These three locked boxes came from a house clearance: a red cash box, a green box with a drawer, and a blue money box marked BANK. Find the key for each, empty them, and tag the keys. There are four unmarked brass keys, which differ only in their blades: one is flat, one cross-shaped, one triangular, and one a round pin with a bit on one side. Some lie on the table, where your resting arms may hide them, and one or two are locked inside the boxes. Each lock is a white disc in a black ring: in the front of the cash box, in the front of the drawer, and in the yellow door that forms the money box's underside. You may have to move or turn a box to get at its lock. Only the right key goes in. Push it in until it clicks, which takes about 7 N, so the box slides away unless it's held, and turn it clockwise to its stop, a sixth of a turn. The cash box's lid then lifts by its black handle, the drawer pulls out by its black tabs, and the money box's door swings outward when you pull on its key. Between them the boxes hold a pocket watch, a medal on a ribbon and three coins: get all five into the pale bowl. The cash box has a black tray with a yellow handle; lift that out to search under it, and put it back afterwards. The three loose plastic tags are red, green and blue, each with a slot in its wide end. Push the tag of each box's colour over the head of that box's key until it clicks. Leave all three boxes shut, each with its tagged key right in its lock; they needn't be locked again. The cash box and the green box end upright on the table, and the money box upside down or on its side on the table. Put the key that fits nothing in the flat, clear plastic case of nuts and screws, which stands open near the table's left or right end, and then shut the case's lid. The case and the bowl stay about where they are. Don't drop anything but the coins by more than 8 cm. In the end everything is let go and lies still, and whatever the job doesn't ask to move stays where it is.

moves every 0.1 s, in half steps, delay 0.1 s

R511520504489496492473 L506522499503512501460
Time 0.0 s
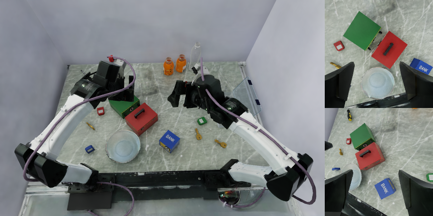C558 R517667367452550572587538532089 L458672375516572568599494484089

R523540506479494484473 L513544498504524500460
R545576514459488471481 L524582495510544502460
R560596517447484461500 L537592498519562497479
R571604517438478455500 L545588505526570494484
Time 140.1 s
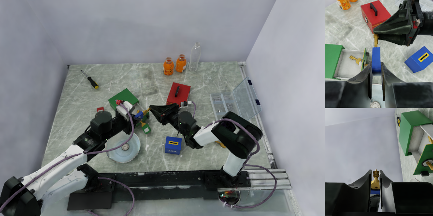C558 R488695372435507576496599487012 L475691357566528570573496432014

L510508515
L512504516
L512498516
R496496497 L512498516
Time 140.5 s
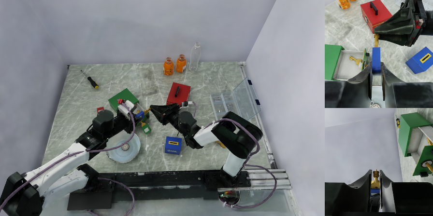C558 R489695373436508576496599487012 L476692358566528569573496432014

R496496495 L511496513
R493496495 L509494509
R493494495 L506492508
R493494495 L504492509
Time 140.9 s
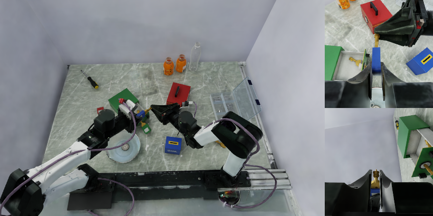C558 R489695373437508577496599486012 L477693359566529569573496432014

R493494495 L504490509
R493494495 L506492508
R493494495 L505490506
R493492495 L504488507
R496494495 L500490504
R496496497 L500492504
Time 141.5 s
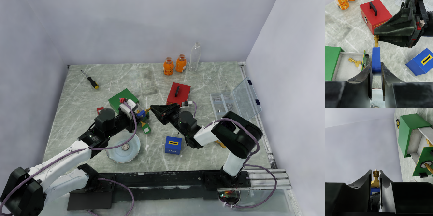C558 R489695373435507576496599487012 L477693360567528569572496431014

L499494503
L499496503
L499496503
L499496503
L499496503
L499496503
L499496503
L499496503
L499496503
hold
L499496503
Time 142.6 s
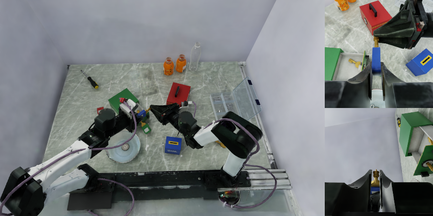C558 R488694372435507576495599487012 L478693360567528569572497431014

R493500495 L513496514
R487498486 L527494527
R487498486 L524494526
R481494480 L518490518
R480488478504488503490 L504488498505502496490
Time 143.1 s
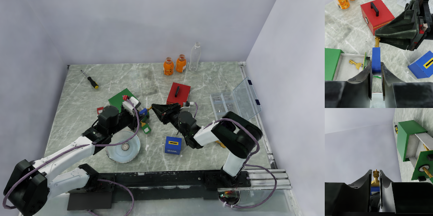C558 R491696375441509580496599486012 L479694363566530569573497432014

R485490483504484503490 L494492487505502496490
R484490481504484503490 L495492489505502496490
R484492481503484501490 L496494488505502496490
R486500480499486498490 L499502489
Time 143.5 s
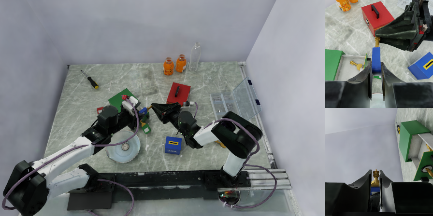C558 R490694375441506580494599487012 L479692363566528570574497432014

R486506480498486496490 L499508489
R486506480498486496490 L497508490
R486506480498486496490 L499508489
R487504482499486498490 L500506491
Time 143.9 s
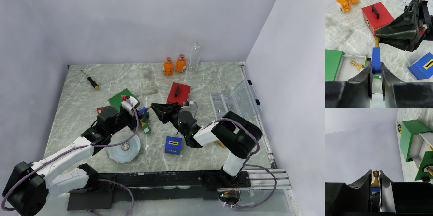C558 R490694375440507580494599487012 L479692362566528570573497432014

R490502485501490497490 L502504495
R492500488502492499490
R493498490502494499490
R493496490503494501490
